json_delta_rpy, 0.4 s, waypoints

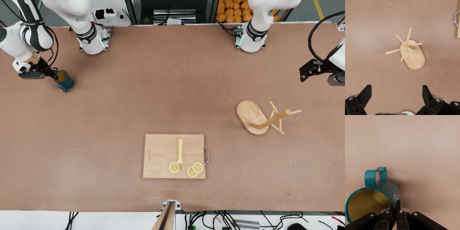R 285 -693 84, 0 6 -100, -3 -100 -6, 6. L 536 516 467, -4 6 -100, -5 -100 -5, 89. Camera 872 46 1050, -34 -3 -94, -1 100 -3

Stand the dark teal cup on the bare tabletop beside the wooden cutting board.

{"right": {"position": {"x": 7.8, "y": 22.7, "z": 44.5}, "rotation": {"roll": 0.1, "pitch": 0.1, "yaw": 0.1}, "grip": 0.00}}
